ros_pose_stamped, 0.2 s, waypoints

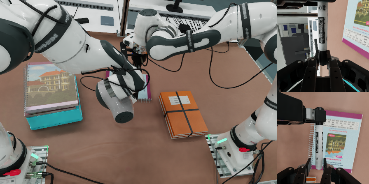R 369 1 188, -1 0 -100, 100 -1 -1, 31. L 372 103 188, 94 -1 -35, -35 1 -94, 18. Camera -251 201 865, 58 -23 -78, -14 -97 18
right_pose: {position: {x: 0.3685, y: 0.0011, z: 0.1883}, orientation: {x: -0.712, y: -0.702, z: 0.005, w: 0.003}}
right_gripper: {position: 0.0314}
left_pose: {position: {x: 0.3717, y: 0.1033, z: 0.1879}, orientation: {x: -0.576, y: 0.584, z: -0.406, w: 0.402}}
left_gripper: {position: 0.0181}

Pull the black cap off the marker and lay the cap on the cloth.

right_pose: {position: {x: 0.3715, y: 0.0080, z: 0.1731}, orientation: {x: -0.712, y: -0.702, z: 0.002, w: 0.002}}
right_gripper: {position: 0.0318}
left_gripper: {position: 0.0000}
